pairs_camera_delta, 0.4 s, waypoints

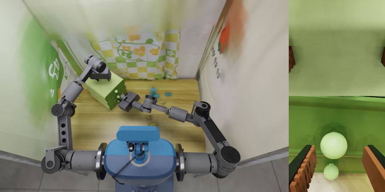R -174 10 1263, -65 -26 72, 62 -73 29, 36. L -283 -113 1200, 3 28 96, 100 0 -3, 68. Camera 1232, -2 -47 -88

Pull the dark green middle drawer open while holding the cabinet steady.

R: position x=-9 y=-1 z=+7 rotation rx=-0.5 ry=+0.2 rz=+0.1 grip=-28
